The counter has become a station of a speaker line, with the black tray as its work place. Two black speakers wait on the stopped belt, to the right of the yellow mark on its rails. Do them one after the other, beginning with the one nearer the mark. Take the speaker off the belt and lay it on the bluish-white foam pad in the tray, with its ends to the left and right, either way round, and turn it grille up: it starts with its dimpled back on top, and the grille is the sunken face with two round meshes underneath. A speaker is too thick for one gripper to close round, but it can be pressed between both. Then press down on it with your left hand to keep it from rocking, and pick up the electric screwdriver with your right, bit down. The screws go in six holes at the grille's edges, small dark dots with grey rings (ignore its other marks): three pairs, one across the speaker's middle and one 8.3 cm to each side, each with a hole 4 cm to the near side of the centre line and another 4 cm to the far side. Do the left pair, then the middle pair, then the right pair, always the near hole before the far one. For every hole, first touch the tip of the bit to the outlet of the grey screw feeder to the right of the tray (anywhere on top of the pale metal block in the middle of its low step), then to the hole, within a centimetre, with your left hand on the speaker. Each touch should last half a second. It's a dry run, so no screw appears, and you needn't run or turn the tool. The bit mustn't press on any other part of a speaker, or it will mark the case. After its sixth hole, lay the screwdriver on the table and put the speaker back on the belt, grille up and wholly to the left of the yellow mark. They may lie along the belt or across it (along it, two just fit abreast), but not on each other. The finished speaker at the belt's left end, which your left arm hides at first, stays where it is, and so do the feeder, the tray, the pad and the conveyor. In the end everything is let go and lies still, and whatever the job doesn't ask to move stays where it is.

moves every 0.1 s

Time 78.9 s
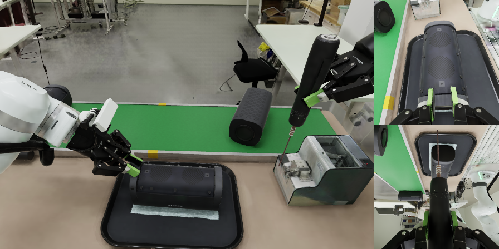C538 R555568359424565498502499400037e607515240 L470620358578563495494499400030e400511265

R468494489 L498507498
R467495490 L498507498
R466494490 L498507498
R467494489e505504490 L498507498
R468494489e505504491 L498507498
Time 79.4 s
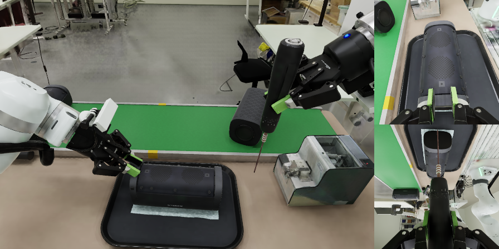C538 R539568353424565498502499400037e607516235 L470620358578563495494499400030e400511265

R467494489 L498507498
R467494490 L498507498
R467495490 L498507498
R470495490 L498507498
R480495493 L498507498
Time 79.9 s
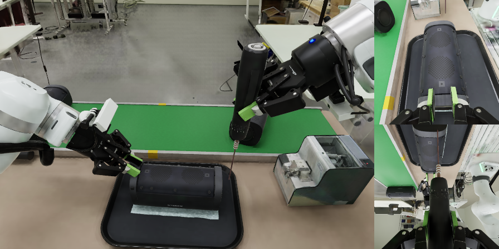C538 R523568348424565498502499400037e608517233 L470620358578563495494499400030e400511265

R484495495 L498507498
R485495496 L498507498
R481496494 L498507498
R484496496 L498507498
R491495498 L498507498
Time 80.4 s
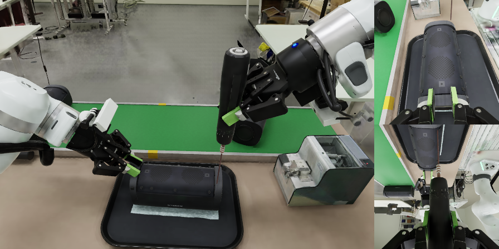C538 R516569345424565499501500400037e607517233 L470620358578563495494499400030e400511265

R494497499 L498507498
R494499499 L498507498
R493501499 L498507498
R493501499 L498507498
R494500499 L498507498
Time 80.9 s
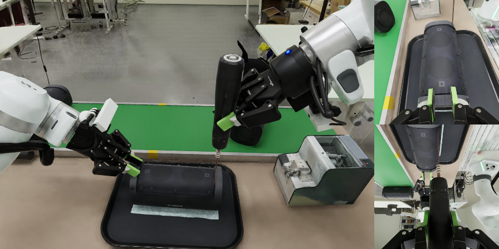C538 R514571345424565499501499400037e607517233 L470620358578563495494499400030e400511265

R495499500 L498507498
R496496500 L498507498
R497494501 L498507498
R498493500 L498507498
R498494500 L498507498
R498494500 L498507498
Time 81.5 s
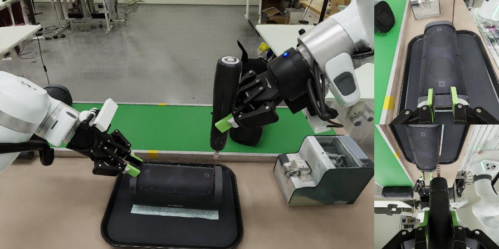C538 R514572345424564499501500400037e607517234 L470620358578563495494499400030e400511265

R498495500 L498507498
R499497500 L498507498
L498507498
L498507498
L498507498
L498507498
L498507498
L498507498
R499503500 L498507498
R498505500 L498507498
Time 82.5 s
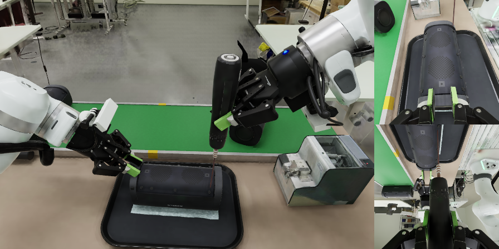C538 R513571345423564499501499400037e607517234 L470620358578563495494499400030e400511265

R498507500 L498507498
R499507500 L498507498
R500505500 L498507498
R500504500 L498507498
R501504500 L498507498
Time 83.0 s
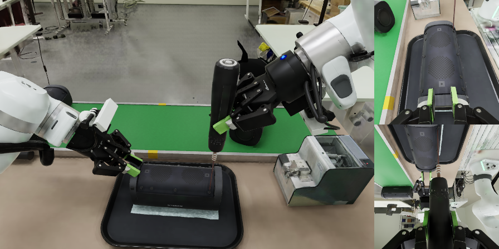C538 R513573345423564498501499400037e607517234 L470620358578563495494499400030e400511265

R502504500 L498507498
R502504500 L498507498
R502504500 L498507498
R502504500 L498507498
R502504500 L498507498
R502504500 L498507498
R501504500 L498507498
R500496500 L498507498
R500488500 L498507498
R510481504 L498507498
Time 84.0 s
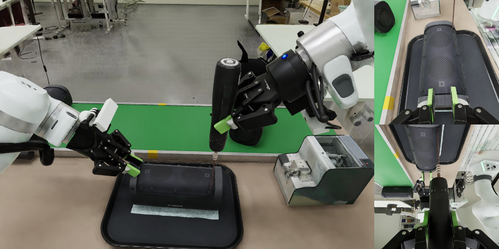C538 R514572345424564499501500400037e607517234 L470620358578563495494499400030e400511265

R520475508 L498507498
R531482510 L498507498
R533491510 L498507498
R531496508 L498507498
R532495509 L498507498
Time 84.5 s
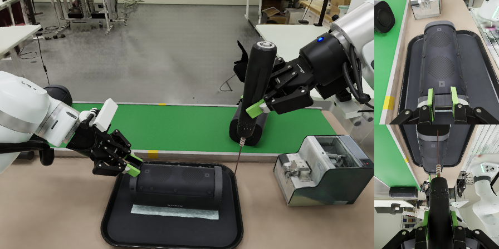C538 R529568350424564499501500400037e608517234 L470620358578563495494499400030e400511265

R532494509 L498507498
R531494510 L498507498
R531494510 L498507498
R532495511 L498507498
R532494510 L498507498
